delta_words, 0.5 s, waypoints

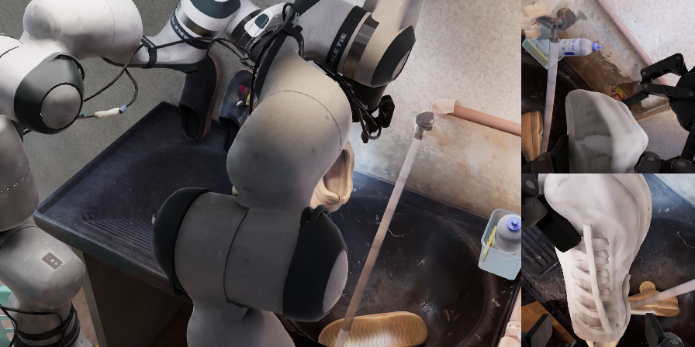R 149 742 951, -17 97 16, 97 13 22, 89. L 119 727 1038, 66 47 -58, -8 -73 -68, 62. Camera 1085, 0 65 76, 100 0 0

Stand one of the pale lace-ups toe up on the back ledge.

R left 7 down 36 away 7 tipaway 1 tipright 1 open 1 L close 36
